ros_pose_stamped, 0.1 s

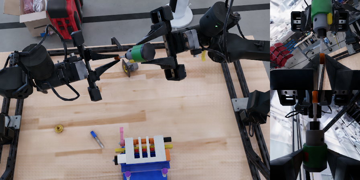R 51 -50 435, -40 89 23, -78 -20 -60, 40. L 80 21 375, 26 -97 -2, -78 -19 -60, 9. Camera -271 -10 904, 44 -3 -90, -8 -100 -1
right_pose: {position: {x: 0.0514, y: -0.0499, z: 0.4351}, orientation: {x: -0.604, y: 0.151, z: 0.484, w: 0.615}}
right_gripper: {position: 0.0399}
left_pose: {position: {x: 0.0800, y: 0.0213, z: 0.3746}, orientation: {x: 0.400, y: -0.592, z: 0.661, w: 0.230}}
left_gripper: {position: 0.0085}

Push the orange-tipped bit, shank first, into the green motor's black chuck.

right_pose: {position: {x: 0.0515, y: -0.0498, z: 0.4350}, orientation: {x: -0.604, y: 0.151, z: 0.484, w: 0.615}}
right_gripper: {position: 0.0000}
left_pose: {position: {x: 0.0800, y: 0.0210, z: 0.3744}, orientation: {x: 0.400, y: -0.592, z: 0.661, w: 0.230}}
left_gripper: {position: 0.0000}
